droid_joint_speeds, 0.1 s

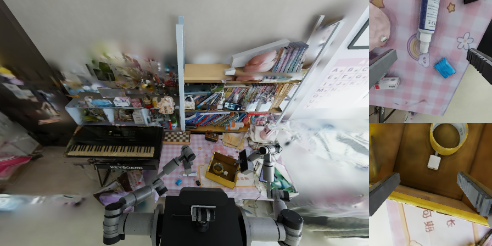R joints 145 -67 -97 -81 52 125 -64, 426 -307 148, 8 35 -93, 99 -12 3, 66. L joints -130 -115 137 -75 -17 119 16, 415 72 115, -1 -1 -100, -96 -26 1, 79. Camera -112 44 1203, 70 4 -72, 4 -100 -2

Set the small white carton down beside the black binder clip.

[0.00, 0.00, 0.00, 0.00, 0.00, 0.00, 0.00, 0.28, -0.14, 0.82, -0.45, 0.28, -0.19, -0.53, 0.90, 0.13]
